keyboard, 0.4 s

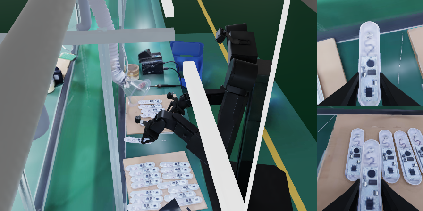R 50 1180 1635, -76 64 -4, -7 -2 100, 33. L -72 1158 1393, -55 83 9, 14 -2 99, 32. Camera 1213, 0 56 83, 100 0 0

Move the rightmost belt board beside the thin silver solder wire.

R> a18 f1 s43 k1 x13 L> a2 x12
